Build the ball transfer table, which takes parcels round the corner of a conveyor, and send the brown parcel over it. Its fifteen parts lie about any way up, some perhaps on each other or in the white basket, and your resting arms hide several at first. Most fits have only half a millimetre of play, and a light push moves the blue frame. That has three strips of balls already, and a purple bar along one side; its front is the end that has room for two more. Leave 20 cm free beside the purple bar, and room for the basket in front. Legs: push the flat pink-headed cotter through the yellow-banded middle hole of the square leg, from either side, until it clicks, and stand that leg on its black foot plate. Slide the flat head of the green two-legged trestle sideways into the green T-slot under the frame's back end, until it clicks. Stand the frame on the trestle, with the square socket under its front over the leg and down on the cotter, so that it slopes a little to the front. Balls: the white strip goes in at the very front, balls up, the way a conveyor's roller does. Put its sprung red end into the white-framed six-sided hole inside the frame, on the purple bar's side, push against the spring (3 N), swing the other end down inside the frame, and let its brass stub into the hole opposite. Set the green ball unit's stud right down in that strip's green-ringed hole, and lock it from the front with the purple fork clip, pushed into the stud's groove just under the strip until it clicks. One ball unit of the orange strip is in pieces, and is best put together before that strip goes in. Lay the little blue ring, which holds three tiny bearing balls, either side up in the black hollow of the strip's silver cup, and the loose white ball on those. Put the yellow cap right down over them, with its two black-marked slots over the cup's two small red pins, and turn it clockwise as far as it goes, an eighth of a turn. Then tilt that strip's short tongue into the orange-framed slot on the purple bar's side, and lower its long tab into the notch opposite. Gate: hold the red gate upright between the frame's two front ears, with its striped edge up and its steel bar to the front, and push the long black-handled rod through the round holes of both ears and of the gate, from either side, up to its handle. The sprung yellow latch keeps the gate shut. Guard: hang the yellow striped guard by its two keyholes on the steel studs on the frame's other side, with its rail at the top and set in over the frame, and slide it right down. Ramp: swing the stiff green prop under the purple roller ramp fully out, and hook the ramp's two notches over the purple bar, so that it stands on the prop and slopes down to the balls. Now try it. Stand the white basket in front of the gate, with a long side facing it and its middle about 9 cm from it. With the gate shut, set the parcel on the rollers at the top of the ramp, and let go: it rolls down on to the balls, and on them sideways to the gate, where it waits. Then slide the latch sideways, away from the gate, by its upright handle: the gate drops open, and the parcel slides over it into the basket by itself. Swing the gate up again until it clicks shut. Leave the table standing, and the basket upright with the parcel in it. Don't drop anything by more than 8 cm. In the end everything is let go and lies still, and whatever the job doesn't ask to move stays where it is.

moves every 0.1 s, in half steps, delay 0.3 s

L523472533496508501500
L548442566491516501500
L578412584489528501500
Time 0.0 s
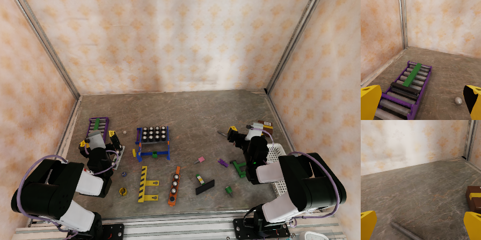C551 R579674381506521598599513491094 L419673367460510591591495540093

L598406580483534501500
L599448551472536504500
L595478530467534506500
L587490515466534508500
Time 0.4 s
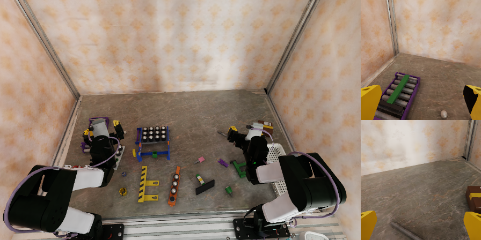C551 R579674381506521598599513491094 L426661377467509594594494533093

L588484507470534507500
L590468501475534505500
L585464498480532504500
L585468489480534504500
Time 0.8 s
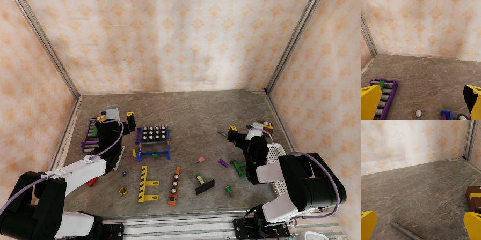C551 R579674381506521598599513491094 L441656383484521596599499517093

L587472484480534504500
L580474479482532503500
L583474476482532503500
L583476470482534503500
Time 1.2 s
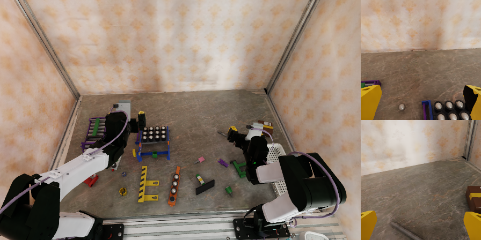C551 R579674381506521598599513491094 L454653383499532595600502500093

L576476472484532503500
L578482466484532503500
L579486462482534503500
L577488464482532503500
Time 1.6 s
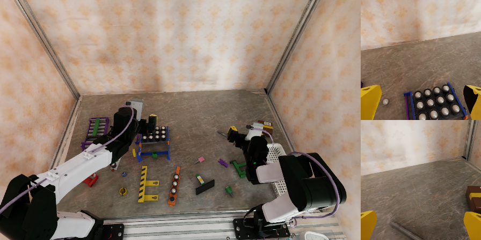C551 R579674381506521598599513491094 L469652380516543589598502482093

L578494460482532503460
L577502457480532504460
L572510458479530506460
L571512454479532506476
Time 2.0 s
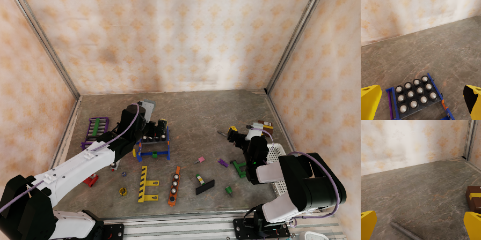C551 R579674381506521598599513491094 L480650374528550582594501467074

L573512450479532506486
L569510448482532505500
L568512446482532505500
L567516442482532505500
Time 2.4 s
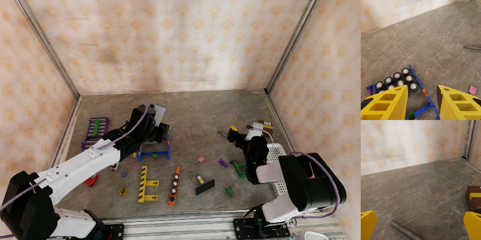C551 R579674381506521598599513491094 L490653368537558572589500454032

L564516443482530505500
L566520439482532505500
L562522438480532504500
L560524437480530504500
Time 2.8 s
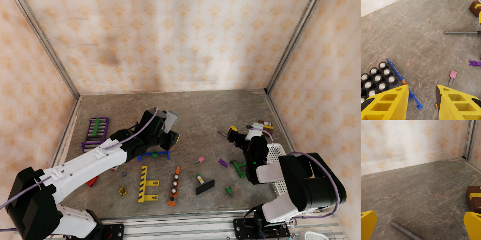C551 R579674381506521598599513491094 L501657358547567558580496440031

L557528434480530504500
L555532434482530505500
L553534431479530506500
L539524450486522504500
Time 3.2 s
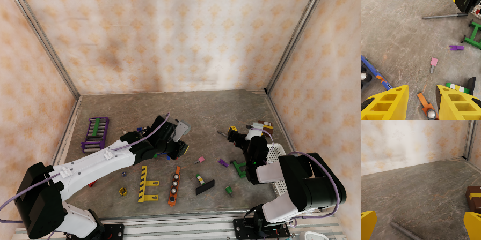C551 R579674381506521598599513491094 L510663348552573544570492429031

L535528450486522504500
L536532446487522502500
L540546435484526505500
L532542447486522504500
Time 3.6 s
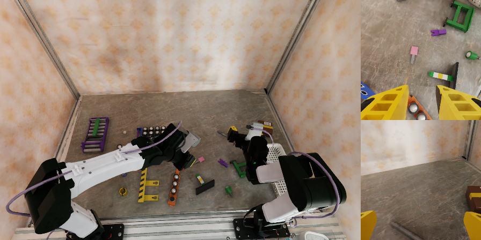C551 R579674381506521598599513491094 L516668339554578531562488423031

L521552448486520504500
L515562446486518504500
L518572438484520505500
L520560450487518502500
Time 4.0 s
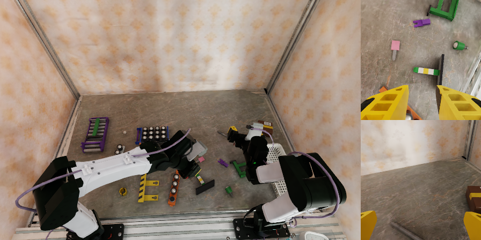C551 R579674381506521598599513491094 L520673332555581522555484418031

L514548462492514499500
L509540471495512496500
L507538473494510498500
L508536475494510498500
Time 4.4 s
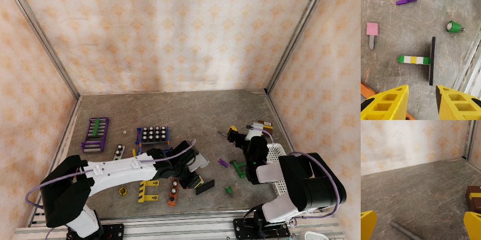C551 R579674381506521598599513491094 L521683324553584512550481415031

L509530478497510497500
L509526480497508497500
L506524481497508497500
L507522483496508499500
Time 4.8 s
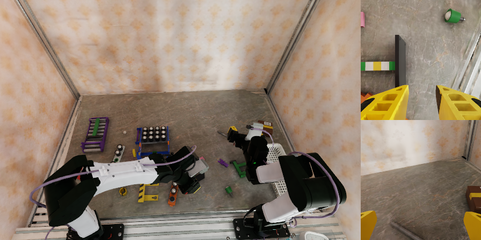C551 R579674381506521598599513491094 L521689321552585508547479414031

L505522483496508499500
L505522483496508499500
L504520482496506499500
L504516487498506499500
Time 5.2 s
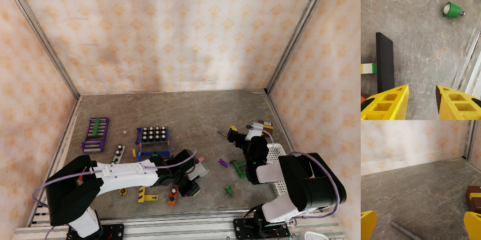C551 R579674381506521598599513491094 L521691320553585507546478414031

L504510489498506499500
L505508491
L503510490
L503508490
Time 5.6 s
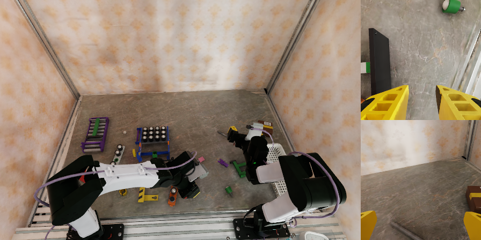C551 R579674381506521598599513491094 L521693318553585506545478413031

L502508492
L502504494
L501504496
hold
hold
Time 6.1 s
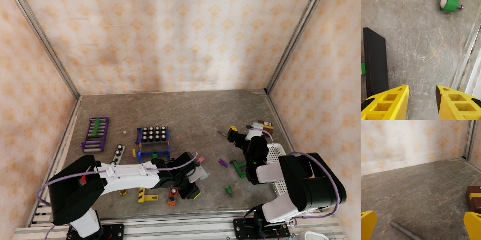C551 R579674381506521598599513491094 L522694318553585504543477413031

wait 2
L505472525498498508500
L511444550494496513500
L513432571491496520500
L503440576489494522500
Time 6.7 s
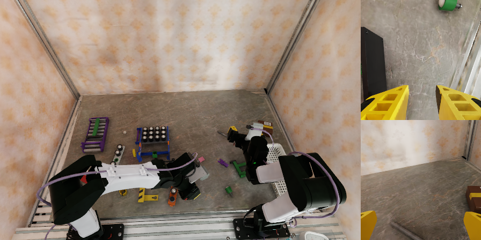C551 R579674381506521598599513491094 L522694317553585503543477413031

L482468557485496529500
L468496521485498529500
L465512510483500526500
L470516509487500521500
